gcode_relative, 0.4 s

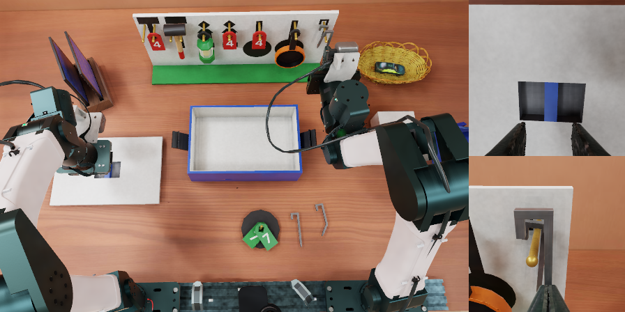R 515 -177 138, 100 2 -7, 2 -100 -1, 4. L 286 332 69, 14 4 -99, 2 -100 -4, 33. Camera 56 26 795, 32 1 -95, -1 -100 -1

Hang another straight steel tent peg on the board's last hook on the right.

T1 G91 G1 X8.5 Y-0.3 Z-1.1 A0.0 B0.0 C0.0 S0.0
T2 G91 G1 X0.0 Y0.0 Z0.0 A0.0 B0.0 C0.0 S32.2
